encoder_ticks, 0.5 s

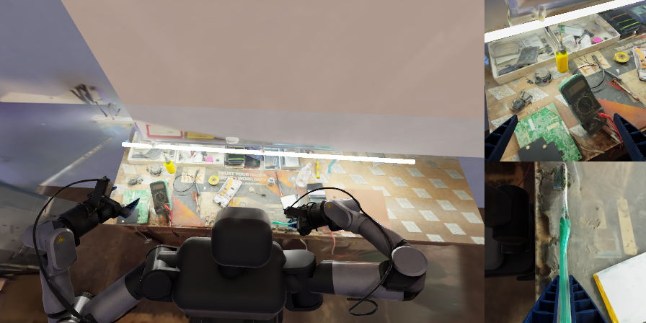R joints -54 -119 61 -134 49 -48 19, 226 -230 22, 1 50 -87, 100 -3 -1, 10. L joints 45 59 89 -123 -56 -80 -68, 245 409 226, 74 -31 -60, -39 -92 0, 101. Camera -83 -42 1116, 48 3 -88, 5 -100 0
1439,696,2745,519,2611,1503,2265,10,2559,2725,3066,654,1408,1134,1273,101

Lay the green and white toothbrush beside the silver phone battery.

1446,707,2753,519,2628,1520,2268,26,2559,2725,3066,654,1408,1134,1273,101
